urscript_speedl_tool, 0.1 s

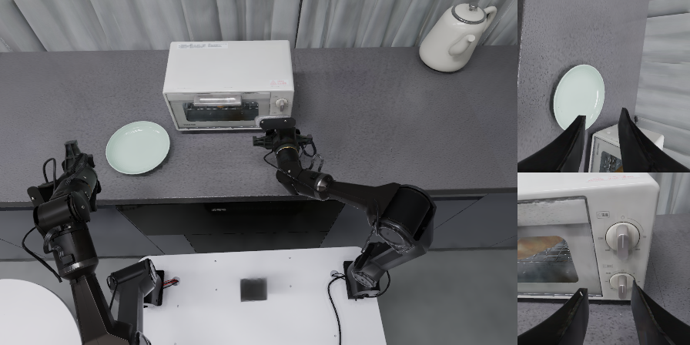R 52 712 533, -11 33 94, 99 5 10, 36. L -389 615 350, -29 59 75, -5 -80 60, 31. Camera 848, 0 88 48, 100 0 0

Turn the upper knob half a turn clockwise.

speedl(in_tool([0.013, 0.023, 0.016, -0.18, 0.01, -0.13]), a=5) # right
rq_move(164) # right
speedl(in_tool([0.000, 0.000, 0.000, 0.00, 0.00, 0.00]), a=5) # left
rq_move(173) # left
